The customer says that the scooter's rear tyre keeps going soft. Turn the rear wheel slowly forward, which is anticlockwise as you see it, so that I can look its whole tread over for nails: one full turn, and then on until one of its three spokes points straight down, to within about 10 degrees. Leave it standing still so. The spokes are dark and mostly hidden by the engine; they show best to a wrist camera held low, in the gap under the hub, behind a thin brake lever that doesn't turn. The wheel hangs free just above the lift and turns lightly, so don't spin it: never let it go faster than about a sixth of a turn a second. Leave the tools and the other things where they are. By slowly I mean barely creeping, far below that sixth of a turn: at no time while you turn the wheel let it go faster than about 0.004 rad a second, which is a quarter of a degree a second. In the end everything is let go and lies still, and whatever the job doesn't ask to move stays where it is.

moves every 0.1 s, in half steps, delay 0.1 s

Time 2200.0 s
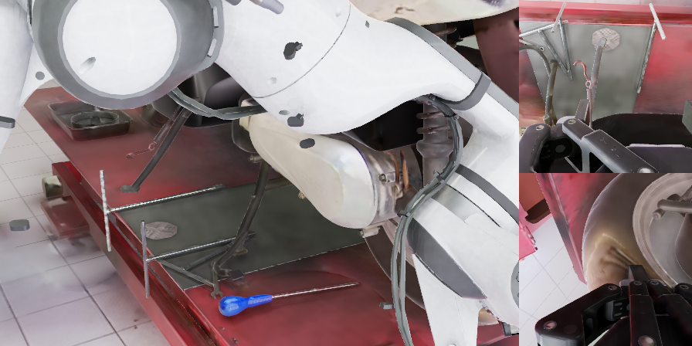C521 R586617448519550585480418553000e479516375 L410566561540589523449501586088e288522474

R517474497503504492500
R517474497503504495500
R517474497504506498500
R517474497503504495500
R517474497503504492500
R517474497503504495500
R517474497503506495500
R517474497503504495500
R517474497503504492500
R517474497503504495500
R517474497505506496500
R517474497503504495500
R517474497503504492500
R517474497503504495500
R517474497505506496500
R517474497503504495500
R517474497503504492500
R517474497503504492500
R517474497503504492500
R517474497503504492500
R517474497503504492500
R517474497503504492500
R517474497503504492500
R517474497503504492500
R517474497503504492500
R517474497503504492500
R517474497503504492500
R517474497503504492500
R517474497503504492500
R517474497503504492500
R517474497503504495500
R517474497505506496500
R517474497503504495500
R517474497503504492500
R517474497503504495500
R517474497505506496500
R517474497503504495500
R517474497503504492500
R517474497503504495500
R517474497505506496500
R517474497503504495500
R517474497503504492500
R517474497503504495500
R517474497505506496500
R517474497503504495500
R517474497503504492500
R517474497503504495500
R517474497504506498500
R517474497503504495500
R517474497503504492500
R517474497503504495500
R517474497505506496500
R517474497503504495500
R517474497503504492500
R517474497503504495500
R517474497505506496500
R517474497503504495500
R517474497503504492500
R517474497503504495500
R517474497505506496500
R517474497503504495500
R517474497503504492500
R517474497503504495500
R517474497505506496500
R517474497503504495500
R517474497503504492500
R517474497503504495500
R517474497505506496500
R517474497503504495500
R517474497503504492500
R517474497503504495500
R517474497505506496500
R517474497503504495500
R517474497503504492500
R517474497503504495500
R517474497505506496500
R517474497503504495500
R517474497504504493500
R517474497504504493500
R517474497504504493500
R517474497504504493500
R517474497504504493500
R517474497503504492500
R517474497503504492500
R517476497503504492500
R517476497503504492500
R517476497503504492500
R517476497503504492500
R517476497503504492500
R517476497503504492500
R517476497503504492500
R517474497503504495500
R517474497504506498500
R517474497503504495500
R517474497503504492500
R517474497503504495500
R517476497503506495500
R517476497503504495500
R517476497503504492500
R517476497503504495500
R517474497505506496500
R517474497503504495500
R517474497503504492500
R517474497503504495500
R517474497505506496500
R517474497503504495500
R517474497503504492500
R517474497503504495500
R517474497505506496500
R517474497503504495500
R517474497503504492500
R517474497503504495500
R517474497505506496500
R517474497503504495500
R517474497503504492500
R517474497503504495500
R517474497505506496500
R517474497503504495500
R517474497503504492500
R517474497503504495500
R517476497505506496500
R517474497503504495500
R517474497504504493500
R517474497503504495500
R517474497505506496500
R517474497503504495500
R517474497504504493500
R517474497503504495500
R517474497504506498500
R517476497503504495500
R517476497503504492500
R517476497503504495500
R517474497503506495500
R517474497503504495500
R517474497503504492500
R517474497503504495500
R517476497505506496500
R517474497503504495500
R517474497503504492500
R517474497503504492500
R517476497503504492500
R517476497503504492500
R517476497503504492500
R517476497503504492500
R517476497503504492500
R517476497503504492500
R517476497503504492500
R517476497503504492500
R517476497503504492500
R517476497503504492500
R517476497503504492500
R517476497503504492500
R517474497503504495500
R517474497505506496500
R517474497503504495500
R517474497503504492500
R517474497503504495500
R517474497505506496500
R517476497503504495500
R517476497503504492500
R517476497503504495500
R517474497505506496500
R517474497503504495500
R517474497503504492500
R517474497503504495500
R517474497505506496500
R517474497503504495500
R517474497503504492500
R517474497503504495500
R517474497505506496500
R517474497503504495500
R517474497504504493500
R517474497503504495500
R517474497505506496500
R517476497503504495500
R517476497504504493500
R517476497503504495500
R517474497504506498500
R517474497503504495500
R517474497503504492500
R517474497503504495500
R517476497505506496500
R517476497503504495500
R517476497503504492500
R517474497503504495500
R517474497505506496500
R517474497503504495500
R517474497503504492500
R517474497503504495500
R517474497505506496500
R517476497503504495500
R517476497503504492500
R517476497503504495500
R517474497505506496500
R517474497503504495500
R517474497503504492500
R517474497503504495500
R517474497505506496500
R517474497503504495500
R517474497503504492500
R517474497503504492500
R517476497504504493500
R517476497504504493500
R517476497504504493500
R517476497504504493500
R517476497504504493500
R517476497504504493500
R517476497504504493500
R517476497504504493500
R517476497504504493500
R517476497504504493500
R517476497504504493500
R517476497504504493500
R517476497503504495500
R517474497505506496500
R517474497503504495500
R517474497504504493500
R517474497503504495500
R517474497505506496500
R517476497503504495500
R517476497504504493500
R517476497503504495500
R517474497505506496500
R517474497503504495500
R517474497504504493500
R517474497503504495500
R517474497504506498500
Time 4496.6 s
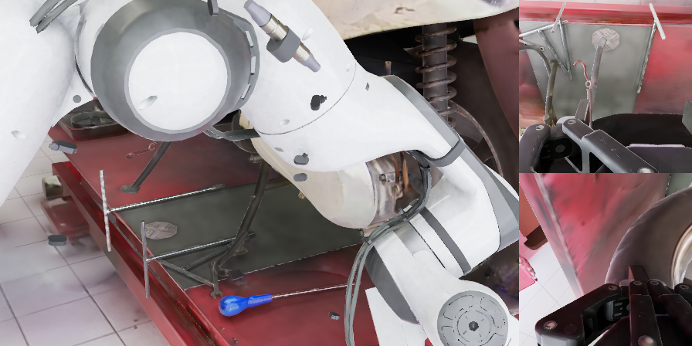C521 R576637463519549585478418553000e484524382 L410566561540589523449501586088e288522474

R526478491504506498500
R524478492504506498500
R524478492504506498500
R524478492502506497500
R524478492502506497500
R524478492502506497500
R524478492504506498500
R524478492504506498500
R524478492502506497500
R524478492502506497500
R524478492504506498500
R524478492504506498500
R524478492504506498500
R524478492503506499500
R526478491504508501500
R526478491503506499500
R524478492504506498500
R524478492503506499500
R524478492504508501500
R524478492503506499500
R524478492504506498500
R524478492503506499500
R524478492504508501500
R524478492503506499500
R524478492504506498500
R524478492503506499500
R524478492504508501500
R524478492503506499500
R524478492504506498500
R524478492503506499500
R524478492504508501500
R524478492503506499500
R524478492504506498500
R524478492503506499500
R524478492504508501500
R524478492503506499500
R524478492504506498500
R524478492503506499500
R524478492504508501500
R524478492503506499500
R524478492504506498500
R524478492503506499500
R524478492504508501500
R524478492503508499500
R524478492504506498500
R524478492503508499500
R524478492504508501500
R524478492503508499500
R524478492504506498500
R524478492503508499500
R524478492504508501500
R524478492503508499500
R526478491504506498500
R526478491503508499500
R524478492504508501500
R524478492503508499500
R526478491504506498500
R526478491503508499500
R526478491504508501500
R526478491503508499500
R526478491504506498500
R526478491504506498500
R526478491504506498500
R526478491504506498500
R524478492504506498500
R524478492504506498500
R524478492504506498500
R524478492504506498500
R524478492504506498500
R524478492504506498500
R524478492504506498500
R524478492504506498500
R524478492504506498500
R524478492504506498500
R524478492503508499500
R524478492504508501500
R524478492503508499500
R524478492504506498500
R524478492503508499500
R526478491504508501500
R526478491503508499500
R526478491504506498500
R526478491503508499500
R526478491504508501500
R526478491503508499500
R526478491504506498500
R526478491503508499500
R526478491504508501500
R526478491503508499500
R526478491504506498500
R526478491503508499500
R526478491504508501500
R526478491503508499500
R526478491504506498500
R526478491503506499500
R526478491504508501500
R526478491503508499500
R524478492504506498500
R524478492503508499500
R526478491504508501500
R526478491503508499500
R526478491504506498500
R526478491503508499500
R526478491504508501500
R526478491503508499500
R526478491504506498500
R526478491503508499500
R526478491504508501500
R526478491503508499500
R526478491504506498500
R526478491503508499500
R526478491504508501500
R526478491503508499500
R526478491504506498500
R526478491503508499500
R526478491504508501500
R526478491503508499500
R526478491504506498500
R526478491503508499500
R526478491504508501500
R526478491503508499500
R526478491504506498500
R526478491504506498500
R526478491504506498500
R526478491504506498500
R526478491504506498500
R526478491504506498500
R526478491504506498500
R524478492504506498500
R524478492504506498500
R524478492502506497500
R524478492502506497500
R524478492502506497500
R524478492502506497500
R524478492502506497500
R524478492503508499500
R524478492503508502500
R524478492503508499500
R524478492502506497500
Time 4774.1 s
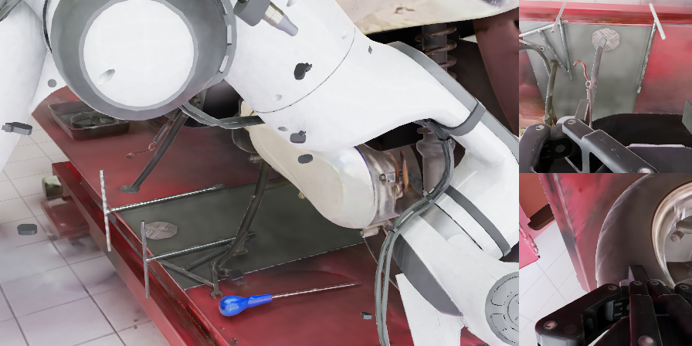C521 R583625451519550585478418553000e481518377 L410566561540589523449501586088e288522474

R520480499504508501500
R521480497503506499500
R521480497504506498500
R521480497503506499500
R521480497504508501500
R521480497503506499500
R521480497504506498500
R521480497503506499500
R521478497504508501500
R521478497503506499500
R521480497504506498500
R521478497503506499500
R521480497504508501500
R521480497503506499500
R521480497504506498500
R521480497503506499500
R521480497504508501500
R521480497503506499500
R521480497504506498500
R521480497503506499500
R521478497504508501500
R521478497503506499500
R521478497504506498500
R521478497503506499500
R521480497504508501500
R521480497503506499500
R520480499504506498500
R520480499503506499500
R521480497504508501500
R521480497503506499500
R521480497504506498500
R521480497504506498500
R520480499504506498500
R520480499504506498500
R521480497504506498500
R521480497504506498500
R521480497504506498500
R521480497504506498500
R521480497504506498500
R520480499504506498500
R520480499504506498500
R521480497504506498500
R521480497504506498500
R521480497504506498500
R520480499503506499500
R521478497504508501500
R521480497503506499500
R521480497504506498500
R521478497503506499500
R521478497504508501500
R521478497503506499500
R520480499504506498500
R520480499503506499500
R521480497504508501500
R520480499503506499500
R520480499504506498500
R521480497503506499500
R521478497504508501500
R521478497503506499500
R521480497504506498500
R521480497503506499500
R520480499504508501500
R520480499504506501500
R521480497504506498500
R521480497504506501500
R521478497504508501500
R521478497504506501500
R520480499504506498500
R520480499503506499500
R520480499504508501500
R520480499503506499500
R520480499504506498500
R520480499503506499500
R521480497504508501500
R520480499503506499500
R521480497504506498500
R521480497503506499500
R520478499504508501500
R521480497503506499500
R521480497504506498500
R521478497503506499500
R521478497504508501500
R521478497503506499500
R520480499504506498500
R520480499503506499500
R520480499504508501500
R520480499503506499500
R520480499504506498500
R520480499503506499500
R521480497504508501500
R521480497503506499500
R521478497504506498500
R521478497504506498500
R520480499504506498500
R521480497504506498500
R521480497504506498500
R520480499504506498500
R520480499504506498500
R520480499504506498500
R520480499504506498500
R520480499504506498500
R520480499504506498500
R520480499504506498500
R520480499504506498500
R520480499504506498500
R520478499503506499500
R520478499504508501500
R521478497503506499500
R521478497504506498500
R520478499504506501500
R520480499504508501500
R520480499504506501500
R520480499504506498500
R520480499504506501500
R520480499504508501500
R520480499504506501500
R520480499504506498500
R520480499504506501500
R520480499504508501500
R520480499504506501500
R521480497504506498500
R520478499504506501500
R520478499504508501500
R521478497504506501500
R521478497504506498500
R521478497503506499500
R520480499503508502500
R520480499503506499500
R520480499504506498500
R520480499503506499500
R520480499504508501500
R520480499503506499500
R520480499504506498500
R520480499503506499500
R520480499504508501500
R520480499503506499500
R520480499504506498500
R520480499503506499500
R520480499504508501500
R520480499503506499500
R521480497504506498500
R520480499503506499500
R520480499504508501500
R520480499503506499500
R520478499504506498500
R521478497503506499500
R521478497504508501500
R521478497503506499500
R520480499504506498500
R520480499503506499500
R520480499504508501500
R520480499503506499500
R520480499504506498500
R520480499504506498500
R520480499504506498500
R520480499504506498500
R520480499504506498500
R520480499504506498500
R520480499504506498500
R520480499504506498500
R520480499504506498500
R520480499504506498500
R520480499504506498500
R520480499504506498500
R520480499504506498500
R520480499504506498500
R520480499503506499500
R520480499504508501500
R520480499503506499500
R521480497504506498500
R520480499503506499500
R520478499504508501500
R520478499503506499500
R521478497504506498500
R521478497503506499500
R521480497504508501500
R520480499503506499500
R520480499504506498500
R520480499503506499500
R520480499504508501500
R520480499503506499500
R520480499504506498500
R520480499503506499500
R520480499504508501500
R520480499503506499500
R521478497504506498500
R521478497503506499500
R521478497504508501500
R520480499503506499500
R520480499504506498500
R520480499503506499500
R520480499504508501500
R520480499503506499500
R520480499504506498500
R520480499503506499500
R520480499504508501500
R520480499503506499500
R520478499504506498500
R520478499503506499500
R521478497504508501500
R521478497503506499500
R520480499504506498500
R520480499504506501500
R520480499504508501500
R520480499504506501500
R520480499504506498500
R520480499504506501500
R521480497504508501500
R520478499504506501500
R520478499504506498500
R520478499504506501500
R520480499504508501500
R520478499504506501500
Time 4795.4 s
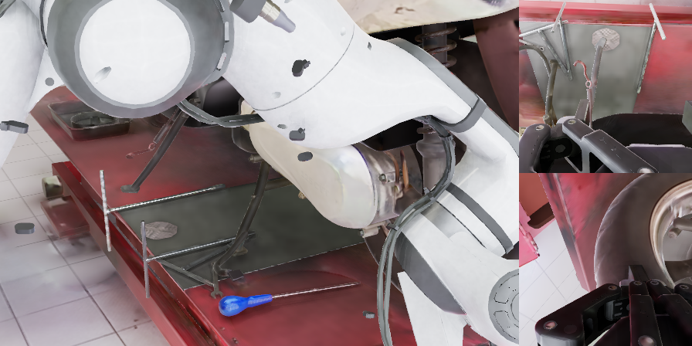C521 R583624451519550585478418553000e481518377 L410566561540589523449501586088e288522474

R521478497504506498500
R521478497504506498500
R520480499504506498500
R520480499504506498500
R520480499504506498500
R520480499504506498500
R520480499504506498500
R520480499504506498500
R520480499504506498500
R520480499504506498500
R520480499504506498500
R520480499504506498500
R520480499504506498500
R520480499504506498500
R520480499503506499500
R520480499504508501500
R520480499503506499500
R520480499504506498500
R520480499503506499500
R520478499504508501500
R520478499503506499500
R520478499504506498500
R521478497503506499500
R520478499504508501500
R520480499504506501500
R520480499504506498500
R520480499504506501500
R520480499504508501500
R520480499504506501500
R520480499504506498500
R520480499504506501500
R520478499504508501500
R520478499504506501500
R521480497504506498500
R521478497503506499500
R520478499504508501500
R520480499503506499500
R520480499504506498500
R520480499504506501500
R520480499503508502500
R520480499504506501500
R520480499504506498500
R520480499503506499500
R520480499504508501500
R520480499503506499500
R521478497504506498500
R521478497503506499500
R521478497504508501500
R520480499503506499500
R520480499504506498500
R520480499503506499500
R520480499504508501500
R520480499503506499500
R520480499504506498500
R520480499503506499500
R520480499504508501500
R520480499503506499500
R520480499504506498500
R520480499503506499500
R520480499504508501500
R520480499503506499500
R520478499504506498500
R520478499504506498500
R520478499504506498500
R520478499504506498500
R520478499504506498500
R520478499504506498500
R520478499504506498500
R520478499504506498500
R520478499504506498500
R520478499504506498500
R520478499504506498500
R520478499504506498500
R520480499504506498500
R520478499504506498500
R520478499503506499500
R520478499504508501500
R520478499503506499500
R520480499504506498500
R520478499503506499500
R520478499504508501500
R520478499503506499500
R520480499504506498500
R520480499503506499500
R520480499504508501500
R520480499503506499500
R520480499504506498500
R520478499503506499500
R520478499504508501500
R521478497503506499500
R520480499504506498500
R520480499503506499500
R520480499504508501500
R520480499503506499500
R520480499504506498500
R520480499503506499500
R520478499504508501500
R520480499503506499500
R520480499504506498500
R520478499503506499500
R521478497504508501500
R520478499503506499500
R520478499504506498500
R520480499503506499500
R520480499504508501500
R520480499503506499500
R520478499504506498500
R520480499503506499500
R520480499504508501500
R520478499503506499500
R520478499504506498500
R520478499503506499500
R520480499504508501500
R520480499504506501500
R520480499504506498500
R520480499504506501500
R520480499504508501500
R520478499504506501500
R520478499504506498500
R520478499504506501500
R520480499504508501500
R520478499503506499500
R520478499504506498500
R520480499504506498500
R520480499504506498500
R520480499504506498500
R520480499504506498500
R520480499504506498500
R520480499504506498500
R520480499504506498500
R520480499504506498500
R520480499504506498500
R520480499504506498500
R520480499504506498500
R520480499504506498500
R520480499504506498500
R520480499504506501500
R520480499504508501500
R520480499504506501500
R520480499504506498500
R520478499504506501500
R520478499504508501500
R520478499504506501500
R520480499504506498500
R520480499503506499500
R520478499504508501500
R520478499503506499500
R520478499504506498500
R520478499503506499500
R520480499504508501500
R520480499503506499500
R520480499504506498500
R520480499504506501500
R520480499504508501500
R520480499503506499500
R520480499504506498500
R520478499503506499500
R520478499504508501500
R520478499504506501500
R520478499504506498500
R520480499503506499500
R520480499504508501500
R520480499503506499500
R520478499504506498500
R520480499503506499500
R520480499504508501500
R520478499503506499500
R521478497504506498500
R520478499503506499500
R520480499504508501500
R520480499504506501500
R520480499504506498500
R520480499504506501500
R520480499504508501500
R520480499504506501500
R520480499504506498500
R520480499504506501500
R520480499504508501500
R520480499504506501500
R520480499504506498500
R520478499504506501500
R520478499504508501500
R520478499504506501500
R520480499504506498500
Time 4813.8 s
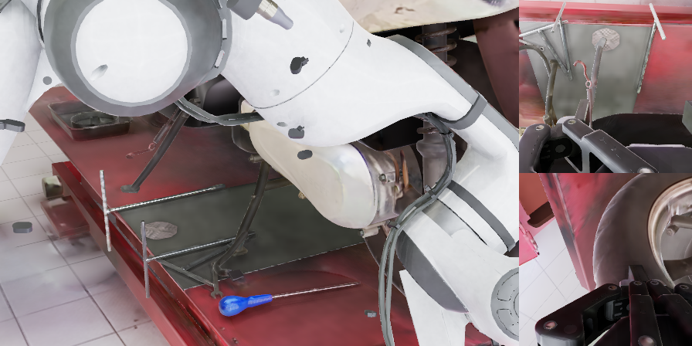C521 R583623450519550585478418553000e480518376 L410566561540589523449501586088e288522474

R520480499504506498500
R520480499504506498500
R520480499504506498500
R520480499504506498500
R520480499504506498500
R520480499504506498500
R520480499504506498500
R520480499504506498500
R520480499504506498500
R520480499504506498500
R520480499504506498500
R520480499504506498500
R520480499504506498500
R520480499503506499500
R520480499504508501500
R520480499503506499500
R520480499504506498500
R520480499503506499500
R520478499504508501500
R520478499503506499500
R520478499504506498500
R520478499503506499500
R520480499503508502500
R520480499504506501500
R520480499504506498500
R520480499503506499500
R520480499504508501500
R520480499503506499500
R520480499504506498500
R520480499503506499500
R520480499504508501500
R520480499503506499500
R520480499504506498500
R520480499503506499500
R520480499504508501500
R520478499503506499500
R520478499504506498500
R520478499503506499500
R520480499504508501500
R520480499503506499500
R520480499504506498500
R520480499503506499500
R520480499504508501500
R520480499503506499500
R520480499504506498500
R520480499503506499500
R520480499504508501500
R520478499503506499500
R520478499504506498500
R520478499503506499500
R520480499504508501500
R520480499503506499500
R520480499504506498500
R520480499503506499500
R520480499504508501500
R520480499503506499500
R520480499504506498500
R520480499503506499500
R520478499504508501500
R520478499503506499500
R520478499504506498500
R520478499504506498500
R520480499504506498500
R520480499504506498500
R520480499504506498500
R520480499504506498500
R520480499504506498500
R520480499504506498500
R520480499504506498500
R520480499504506498500
R520480499504506498500
R520480499504506498500
R520480499504506498500
R520480499504506498500
R520480499503506499500
R520480499504508501500
R520480499503506499500
R520480499504506498500
R520480499503506499500
R520480499504508501500
R520480499503506499500
R520480499504506498500
R520478499503506499500
R520478499504508501500
R520478499504506501500
R520480499504506498500
R520480499503506499500
R520480499504508501500
R520480499503506499500
R520480499504506498500
R520480499503506499500
R520480499504508501500
R520478499503506499500
R520478499504506498500
R520478499503506499500
R520480499504508501500
R520480499504506501500
R520480499504506498500
R520480499504506501500
R520480499504508501500
R520480499504506501500
R520480499504506498500
R520480499504506501500
R520480499504508501500
R520480499504506501500
R520480499504506498500
R520480499504506501500
R520480499504508501500
R520480499504506501500
R520480499504506498500
R520478499504506501500
R520480499504508501500
R520478499504506501500
R520480499504506498500
R520480499503506499500
R520480499504508501500
R520480499503506499500
R520480499504506498500
R520478499503506499500
R520478499504508501500
R520478499503506499500
R520480499504506498500
R520480499504506498500
R520480499504506498500
R520480499504506498500
R520480499504506498500
R520480499504506498500
R520480499504506498500
R520480499504506498500
R520480499504506498500
R520480499504506498500
R520480499504506498500
R520480499504506498500
R520480499504506498500
R520480499504506498500
R520480499504506501500
R520480499504508501500
R520480499504506501500
R520480499504506498500
R520480499504506501500
R520480499504508501500
R520480499504506501500
R520480499504506498500
R520480499504506501500
R520480499504508501500
R520480499504506501500
R520480499504506498500
R520480499503506499500
R520480499504508501500
R520480499503506499500
R520480499504506498500
R520480499503506499500
R520478499503508502500
R520478499503506499500
R520478499504506498500
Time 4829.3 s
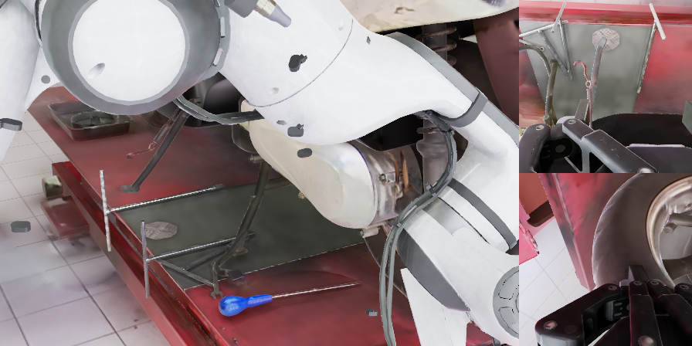C521 R584622450519550585478418553000e480517376 L410566561540589523449501586088e288522474

R520480499503506499500
R520480499504506501500
R520480499503506499500
R520480499504506498500
R520480499503506499500
R520480499504506501500
R520480499503506499500
R520480499504506498500
R520480499503506499500
R520480499504508501500
R520480499503506499500
R520480499504506498500
R520480499503506499500
R520480499504508501500
R520480499503506499500
R520480499504506498500
R520480499503506499500
R520480499504508501500
R520480499503506499500
R520480499504506498500
R520480499503506499500
R520480499504508501500
R520480499503506499500
R520480499504506498500
R520480499503506499500
R520480499504508501500
R520480499503506499500
R520480499504506498500
R520480499504506498500
R520480499504506498500
R520480499504506498500
R520480499504506498500
R520480499504506498500
R520480499504506498500
R520480499504506498500
R520480499504506498500
R520480499504506498500
R520480499504506498500
R520480499504506498500
R520480499504506498500
R520480499504506498500
R520480499503506499500
R520480499504508501500
R520480499503506499500
R520480499504506498500
R520480499503506499500
R520478499504508501500
R520480499503506499500
R520480499504506498500
R520478499503506499500
R520478499504508501500
R520478499503506499500
R520480499504506498500
R520480499503506499500
R520480499504508501500
R520480499504506501500
R520480499504506498500
R520480499503506499500
R520480499504508501500
R520480499503506499500
R520480499504506498500
R520480499503506499500
R520480499504508501500
R520480499504506501500
R520480499504506498500
R520480499504506501500
R520480499504508501500
R520480499503506499500
R520480499504506498500
R520480499503506499500
R520480499504508501500
R520480499503506499500
R520478499504506498500
R520478499503506499500
R520478499504508501500
R520478499504506501500
R520480499504506498500
R520480499504506501500
R520480499504508501500
R520480499503506499500
R520480499504506498500
R520480499503506499500
R520480499504508501500
R520480499503506499500
R520480499504506498500
R520480499503506499500
R520480499504508501500
R520480499503506499500
R520480499504506498500
R520480499504506498500
R520480499504506498500
R520480499504506498500
R520480499504506498500
R520480499504506498500
R520480499504506498500
R520480499504506498500
R520480499504506498500
R520480499504506498500
R520480499504506498500
R520480499504506498500
R520480499504506498500
R520480499504506498500
R520480499504506501500
R520480499504508501500
R520480499504506501500
R520480499504506498500
R520480499503506499500
R520480499504508501500
R520480499503506499500
R520480499504506498500
R520480499503506499500
R520480499504508501500
R520480499503506499500
R520480499504506498500
R520480499504506501500
R520480499504508501500
R520478499504506501500
R520478499504506498500
R520480499503506499500
R520480499504508501500
R520480499503506499500
R520480499504506498500
R520480499503506499500
R520480499503508502500
R520480499503506499500
R520480499504506498500
R520480499503506499500
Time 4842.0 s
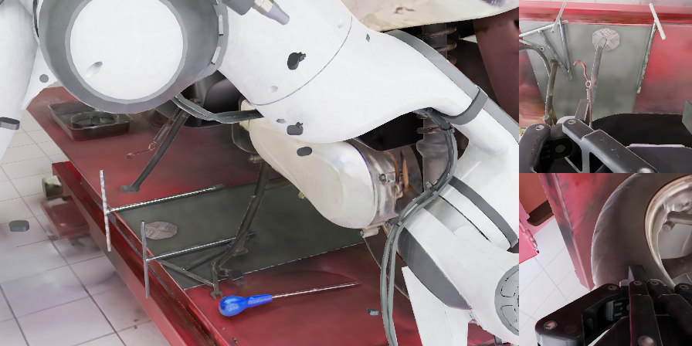C521 R584621449519549585478418553000e480517376 L410566561540589523449501586088e288522474

R520480499504506501500
R520480499503506499500
R520480499504506498500
R520480499503506499500
R520480499504506501500
R520480499503506499500
R520480499504506498500
R520480499503506499500
R520480499504506501500
R520480499503506499500
R520480499504506498500
R520480499503506499500
R520480499504506501500
R520480499503506499500
R520480499504506498500
R520480499503506499500
R520480499504506501500
R520480499503506499500
R520480499504506498500
R520480499503506499500
R520480499504506501500
R520480499503506499500
R520480499504506498500
R520480499504506498500
R520480499504506498500
R520480499504506498500
R520480499504506498500
R520480499504506498500
R520480499504506498500
R520480499504506498500
R520480499504506498500
R520480499504506498500
R520480499504506498500
R520480499504506498500
R520480499504506498500
R520480499504506498500
R520480499503506499500
R520480499504508501500
R520480499503506499500
R520480499504506498500
R520480499503506499500
R520480499504508501500
R520480499503506499500
R520480499504506498500
R520480499503506499500
R520480499504508501500
R520480499503506499500
R520480499504506498500
R520480499503506499500
R520480499504508501500
R520480499503506499500
R520480499504506498500
R520480499503506499500
R520480499504508501500
R520480499503506499500
R520480499504506498500
R520480499503506499500
R520480499504508501500
R520480499503506499500
R520480499504506498500
R520480499503506499500
R520480499504508501500
R520480499503506499500
R520480499504506498500
R520480499503506499500
R520480499504508501500
R520480499504506501500
R520480499504506498500
R520480499504506501500
R520480499503508502500
R520480499503506499500
R520480499504506498500
R520480499503506499500
R520480499504506501500
R520480499503506499500
R520480499504506498500
R520480499503506499500
R520480499504506501500
R520480499503506499500
R520480499504506498500
R520480499503506499500
R520480499504506501500
R520480499503506499500
R520480499504506498500
R520480499504506498500
R520480499504506498500
R520480499504506498500
R520480499504506498500
R520480499504506498500
R520480499504506498500
R520480499504506498500
R520480499504506498500
R520480499504506498500
R520480499504506498500
R520480499504506498500
R520480499504506498500
R520480499504506498500
R520480499503506499500
R520480499504506501500
R520480499503506499500
R520480499504506498500
R520480499503506499500
R520480499504506501500
R520480499503506499500
R520480499504506498500
R520480499503506499500
R520480499504508501500
R520480499503506499500
R520480499504506498500
R520480499503506499500
R520480499504508501500
R520480499503506499500
R520480499504506498500
R520480499503506499500
R520480499504508501500
R520480499503506499500
R520480499504506498500
R520480499503506499500
R520480499504508501500
R520480499503506499500
R520480499504506498500
R520480499503506499500
R520480499504508501500
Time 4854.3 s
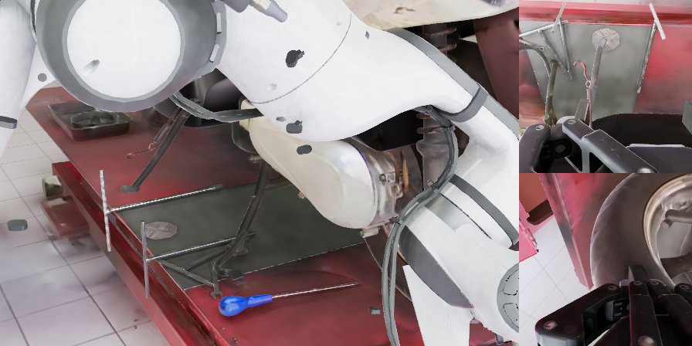C521 R584621449519549585478418553000e480517376 L410566561540589523449501586088e288522474

R520480499503506499500
R520480499504506498500
R520480499503506499500
R520480499504508501500
R520480499503506499500
R520480499504506498500
R520480499503506499500
R520480499504508501500
R520480499503506499500
R520480499504506498500
R520480499504506501500
R520480499504508501500
R520480499504506501500
R520480499504506498500
R520480499503506499500
R520480499503508502500
R520480499503506499500
R520480499504506498500
R520480499503506499500
R520480499504506501500
R520480499503506499500
R520480499504506498500
R520480499504506498500
R519482501504506498500
R519482501504506498500
R519482501504506498500
R519482501504506498500
R520482499504506498500
R519482501504506498500
R519482501504506498500
R520482499504506498500
R519482501504506498500
R519482501504506498500
R520482499504506498500
R519482501504506498500
R519480501503506499500
R520480499504506501500
R520480499503506499500
R520480499504506498500
R520482499503506499500
R519482501504506501500
R519482501503506499500
R519482501504506498500
R519480501503506499500
R519480501504506501500
R520480499503506499500
R520480499504506498500
R520480499503506499500
R520480499504506501500
R520480499503506499500
R519480501504506498500
R519482501503506499500
R519482501504508501500
R519482501503506499500
R519482501504506498500
R519482501503506499500
R519482501504508501500
R520480499503506499500
R519480501504506498500
R520480499503506499500
R520480499504508501500
R520480499503506499500
R520480499504506498500
R520480499503506499500
R519480501504508501500
R520480499503506499500
R520480499504506498500
R520480499503506499500
R520480499504508501500
R520480499503506499500
R520480499504506498500
R519480501503506499500
R519480501504508501500
R520480499503506499500
R520480499504506498500
R520480499503506499500
R520480499504508501500
R520480499504506501500
R520480499504506498500
R520480499504506501500
R519480501504508501500
R519480501503506499500
R520480499504506498500
R519480501504506498500
R519480501504506498500
R519480501504506498500
R519480501504506498500
R519480501504506498500
R519480501504506498500
R520480499504506498500
R519480501504506498500
R519480501504506498500
R519480501504506498500
R519480501504506498500
R520480499504506498500
R519480501504506498500
R519480501503506499500
R519480501503508502500
R520480499503506499500
R520480499504506498500
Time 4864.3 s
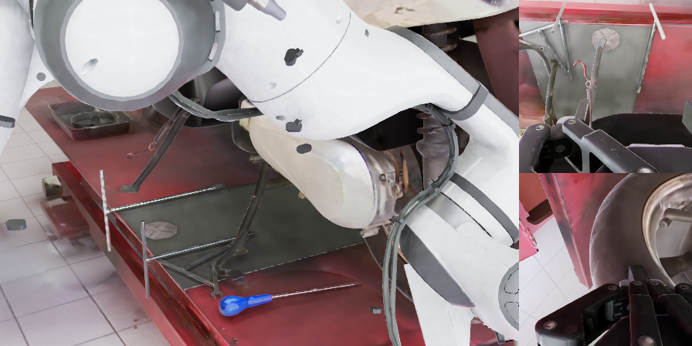C521 R584620449519549585478418553000e479517375 L410566561540589523449501586088e288522474

R520480499503506499500
R519480501504506501500
R519480501503506499500
R519480501504506498500
R519480501503506499500
R519480501504506501500
R519480501503506499500
R520480499504506498500
R520480499503506499500
R519480501504506501500
R519480501503506499500
R519480501504506498500
R519480501503506499500
R520480499504506501500
R520480499503506499500
R520480499504506498500
R519480501503506499500
R519482501504506501500
R519480501503506499500
R519480501504506498500
R519480501503506499500
R519480501504506501500
R519480501503506499500
R519480501504506498500
R519480501503506499500
R519480501504506501500
R520480499503506499500
R520480499504506498500
R520480499503506499500
R519480501504506501500
R519480501503506499500
R519480501504506498500
R519480501503506499500
R519480501504506501500
R520480499503506499500
R520480499504506498500
R520480499503506499500
R519480501504508501500
R519480501503506499500
R519480501504506498500
R520480499503506499500
R520480499504508501500
R520480499503506499500
R520480499504506498500
R520480499504506498500
R519480501504506498500
R519480501504506498500
R520480499504506498500
R519480501504506498500
R519480501504506498500
R519480501504506498500
R519480501504506498500
R519480501504506498500
R519480501504506498500
R519480501504506498500
R519480501504506498500
R519480501504506498500
R519480501504506501500
R519480501504508501500
R520480499503506499500
R520480499504506498500
R520480499503506499500
R520480499504508501500
R519480501504506501500
R519480501504506498500
R520480499504506501500
R519480501504508501500
R520480499504506501500
R520480499504506498500
R519480501503506499500
R519480501504508501500
R519480501503506499500
R519480501504506498500
R520480499503506499500
R520480499504508501500
R520480499503506499500
R520480499504506498500
R519480501503506499500
R519480501504508501500
R520480499504506501500
R519480501504506498500
R520480499504506501500
R520480499503508502500
R520480499503506499500
R520480499504506498500
R519480501503506499500
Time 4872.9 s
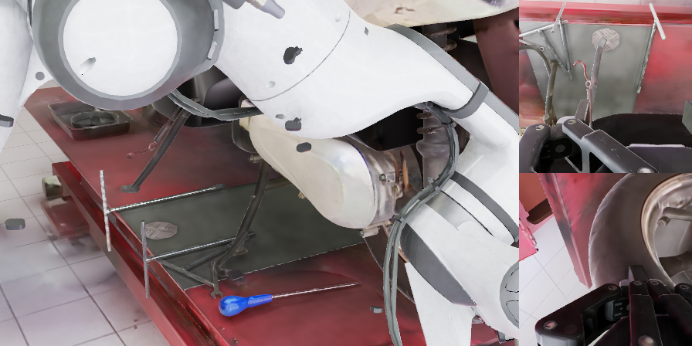C521 R584619448519549585478418553000e479516375 L410566561540589523449501586088e288522474

R519480501504506501500
R519480501503506499500
R519480501504506498500
R519480501503506499500
R519480501504506501500
R519480501503506499500
R519480501504506498500
R519480501503506499500
R519480501504506501500
R519480501503506499500
R519480501504506498500
R520480499503506499500
R519480501504506501500
R519480501503506499500
R519480501504506498500
R519480501503506499500
R519480501504506501500
R519480501503506499500
R519480501504506498500
R519480501504506498500
R519480501504506498500
R519480501504506498500
R519480501504506498500
R519480501504506498500
R519480501504506498500
R519480501504506498500
R519480501504506498500
R519480501504506498500
R519480501504506498500
R519480501504506498500
R519480501504506498500
R519480501504506498500
R519480501503506499500
R519480501504506501500
R520480499503506499500
R520480499504506498500
R520480499503506499500
R519480501504506501500
R519480501503506499500
R519480501504506498500
R519480501503506499500
R519480501504506501500
R519480501503506499500
R519480501504506498500
R519480501503506499500
R519480501504506501500
R519480501503506499500
R519480501504506498500
R519480501503506499500
R520480499504506501500
R520480499503506499500
R519480501504506498500
R519480501503506499500
R519480501504508501500
R519480501503506499500
R519480501504506498500
R519480501503506499500
R519480501504508501500
R519480501503506499500
R519480501504506498500
R519480501503506499500
R519480501504508501500
R519480501503506499500
R519480501504506498500
R519480501503506499500
R519480501504508501500
R519480501503506499500
R519480501504506498500
R519480501504506501500
R519480501504508501500
R520480499504506501500
R520480499504506498500
R520480499503506499500
R519480501504508501500
R519480501503506499500
R519480501504506498500
R519480501503506499500
R519480501504508501500
R519480501503506499500
R519480501504506498500
R519480501504506498500
R519480501504506498500
R519480501504506498500
R519480501504506498500
R519480501504506498500
R519480501504506498500
R519480501504506498500
R519480501504506498500
R519480501504506498500
R519480501504506498500
R519480501504506498500
R519480501504506498500
R519480501504506498500
R519480501503506499500
R519480501504508501500
R520480499503506499500
R520480499504506498500
R520480499504506501500
R519480501503508502500
R519480501504506501500
R519480501504506498500
R519480501503506499500
R519480501504506501500
R519480501503506499500
R519480501504504498500
R519480501503506499500
R519480501504506501500
R519480501503506499500
R519480501504506498500
R519480501503506499500
R519480501504506501500
R519480501503506499500
R519480501504506498500
R519480501503506499500
R519480501504506501500
R519480501503506499500
R519480501504506498500
R519480501503506499500
R519480501504506501500
R519480501503506499500
R519480501504506498500
R519480501503506499500
R519480501504506501500
R519480501503506499500
R519480501504506498500
R519480501503506499500
R519480501504506501500
R519480501503506499500
R519480501504506498500
R519480501503506499500
R519480501504506501500
R519480501503506499500
R519480501504506498500
R519480501503506499500
R519480501504506501500
R519480501503506499500
R519480501504506498500
R519480501503506499500
R519480501504506501500
R519480501503506499500
R519480501504506498500
R519480501504506498500
R519480501504506498500
R519480501504506498500
R519480501504506498500
R519480501504506498500
R519480501504506498500
R519480501504506498500
R519480501504506498500
R519480501504506498500
R519480501504506498500
R519480501504506498500
R519480501504506498500
R519480501504506498500
R519480501503506499500
R519480501504506501500
R519480501503506499500
R519480501504506498500
R519480501503506499500
R519480501504506501500
R519480501503506499500
R519480501504506498500
R519480501503506499500
R519480501504508501500
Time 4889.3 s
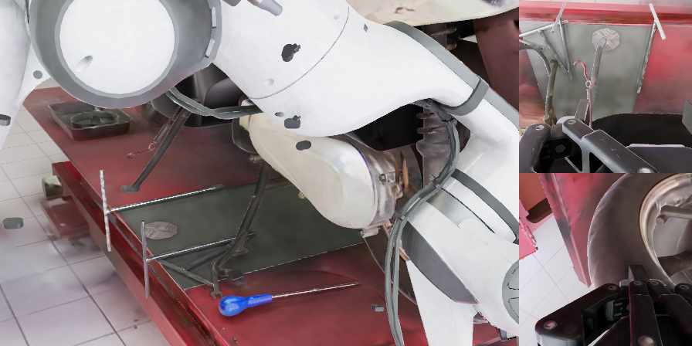C521 R585619448519549585478418553000e479516375 L410566561540589523449501586088e288522474

R519480501503506499500
R519480501504506498500
R519480501503506499500
R519480501504508501500
R519480501503506499500
R519480501504506498500
R519480501504506501500
R519480501504508501500
R519480501504506501500
R519480501504506498500
R519480501503506499500
R519480501504508501500
R519480501504506501500
R519480501504506498500
R519480501503506499500
R519480501504508501500
R519480501503506499500
R519480501504506498500
R519480501504506501500
R519480501504508501500
R519480501504506501500
R519480501504506498500
R519480501504506501500
R519480501504508501500
R519480501503506499500
R519480501504506498500
R519480501503506499500
R519480501504508501500
R519480501504506501500
R519480501504506498500
R519480501504506501500
R519480501504508501500
R519480501503506499500
R519480501504506498500
R519480501503506499500
R519480501504508501500
R519480501503506499500
R519480501504506498500
R519480501504506498500
R519480501504506498500
R519480501504506498500
R519480501504506498500
R519480501504506498500
R519480501504506498500
R519480501504506498500
R519480501504506498500
R519480501504506498500
R519480501504506498500
R519480501504506498500
R519480501504506498500
R519480501504506498500
R519480501504506501500
R519480501504508501500
R519480501504506501500
R519480501504506498500
R519480501504506501500
R519480501504508501500
R519480501503506499500
R519480501504506498500
R519480501503506499500
R519480501503508502500
R519480501504506501500
R519480501504506498500
R519480501503506499500
R520480499504506501500
R519480501503506499500
R519480501504504498500
R519480501503506499500
R519480501504506501500
R519480501503506499500
R519480501504506498500
R519480501503506499500
R519480501504506501500
R519480501503506499500
R519480501504506498500
R519480501503506499500
R519480501504506501500
R519480501503506499500
R519480501504506498500
R519480501503506499500
R519480501504506501500
R519480501503506499500
R519480501504506498500
R519480501503506499500
R519482501504506501500
R519480501503506499500
R519480501504506498500
R519480501503506499500
R519480501504506501500
R519480501503506499500
R519480501504506498500
R519482501503506499500
R519482501504508501500
R519482501503506499500
R519482501504506498500
R519480501503506499500
R519480501504508501500
R519480501503506499500
R519480501504506498500
R519480501504506498500
R519480501504506498500
R519480501504506498500
R519480501504506498500
R519480501504506498500
R519480501504506498500
R519480501504506498500
R519480501504506498500
R519480501504506498500
R519480501504506498500
R519480501504506498500
R519480501504506498500
R519480501504506498500
R519480501504506501500
R519480501504508501500
R519480501504506501500
R519480501504506498500
R519480501503506499500
R519480501504508501500
R519480501503506499500
R519480501504506498500
R519480501503506499500
R519480501504508501500
R519480501504506501500
R519480501504506498500
R519480501504506501500
R519480501503508502500
R519480501504506501500
R519480501504506498500
